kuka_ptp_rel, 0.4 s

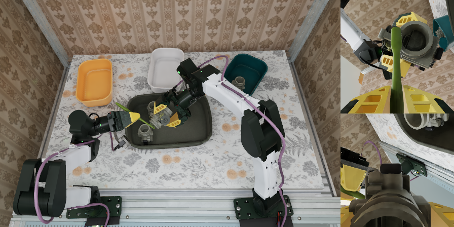R joints 30 116 101 -62 -61 50, 271 47 201, -40 78 -48, -36 -61 -71, 59. L joints -6 74 21 62 72 111, 259 134 230, 25 -97 4, 47 8 -88, 12. Camera -154 -19 956, 50 4 -86, 1 -100 -5

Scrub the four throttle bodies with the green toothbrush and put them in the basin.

R: PTP_REL {A1 0.02, A2 -0.19, A3 1.77, A4 -0.85, A5 5.53, A6 -0.69}
R: GRIP(17.6)
L: PTP_REL {A1 3.82, A2 -1.36, A3 -5.03, A4 4.43, A5 6.60, A6 -4.93}
L: GRIP(0.0)
